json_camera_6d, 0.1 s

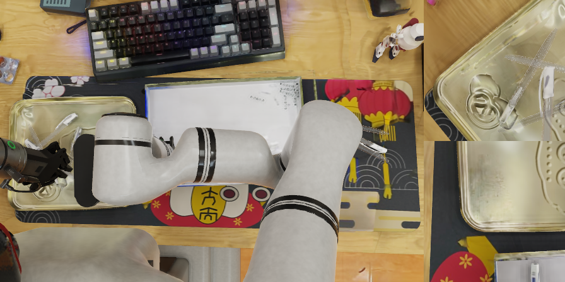R -76 42 692, 4 10 99, -4 -99 10, 17. L -271 54 659, 16 19 97, 60 -80 5, 8. Camera 714, -4 -10 -99
{"right": {"position": [-0.076, 0.042, 0.692], "rotation": [-0.998, 0.049, 0.035, -0.045, -0.994, 0.100], "gripper": 0.017}, "left": {"position": [-0.271, 0.054, 0.659], "rotation": [-0.785, -0.571, 0.241, 0.598, -0.799, 0.054], "gripper": 0.008}}

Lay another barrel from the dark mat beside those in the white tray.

{"right": {"position": [-0.065, 0.038, 0.663], "rotation": [-0.999, 0.039, 0.037, -0.035, -0.994, 0.101], "gripper": 0.018}, "left": {"position": [-0.271, 0.054, 0.659], "rotation": [-0.785, -0.571, 0.241, 0.598, -0.800, 0.053], "gripper": 0.000}}
